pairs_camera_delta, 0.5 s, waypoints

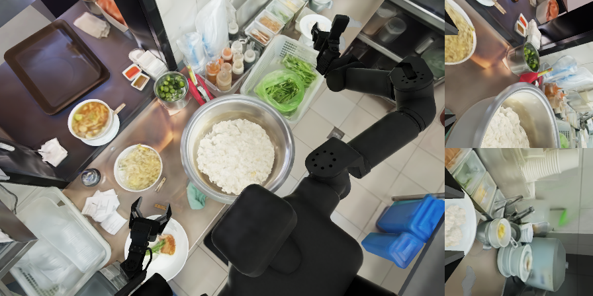R 422 -501 957, 16 -85 50, 99 16 -4, 60. L -226 181 777, 10 -72 68, 95 27 14, 85. Camera 1059, 0 -25 -97

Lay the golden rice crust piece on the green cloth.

R: position x=+0 y=+0 z=+0 grip=-1 | L: position x=+72 y=-25 z=+20 rotation rx=-5.4 ry=+1.5 rz=+15.9 grip=-8
